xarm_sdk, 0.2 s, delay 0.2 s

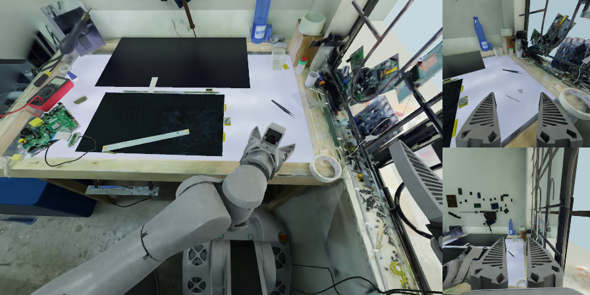R 374 -227 312, 99 9 -7, 9 -100 0, 59. L 551 -84 64, 74 -40 -54, -48 -87 -1, 118. Camera 233 75 551, 49 2 -87, 4 -100 -1
right.set_servo_cartesian([374.1, -227.2, 312.3, 178.1, -86.2, 7.0])
right.set_gripper_position(417)
left.set_servo_cartesian([551.1, -83.6, 63.6, -178.7, -57.2, -30.1])
left.set_gripper_position(837)

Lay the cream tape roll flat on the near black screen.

right.set_servo_cartesian([374.1, -227.0, 312.4, 177.8, -86.2, 7.4])
right.set_gripper_position(427)
left.set_servo_cartesian([524.5, -127.6, 66.1, -179.5, -56.4, -36.2])
left.set_gripper_position(847)
